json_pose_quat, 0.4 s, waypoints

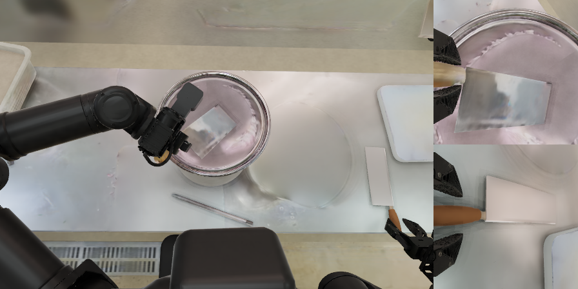R 199 -682 22, 68 -2 -73, -2 -100 0, 55. L 401 117 316, 29 -3 -96, -54 -83 -14, 31. Camera 130 21 1055, 33 -2 -94, 1 -100 3
{"right": {"position": [0.199, -0.682, 0.022], "rotation": [0.006, 0.930, -0.008, 0.367], "gripper": 0.055}, "left": {"position": [0.401, 0.117, 0.316], "rotation": [0.028, -0.946, 0.287, -0.146], "gripper": 0.031}}

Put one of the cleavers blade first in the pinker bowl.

{"right": {"position": [0.202, -0.682, 0.014], "rotation": [0.005, 0.929, -0.008, 0.370], "gripper": 0.015}, "left": {"position": [0.402, 0.115, 0.312], "rotation": [0.033, -0.946, 0.288, -0.141], "gripper": 0.049}}
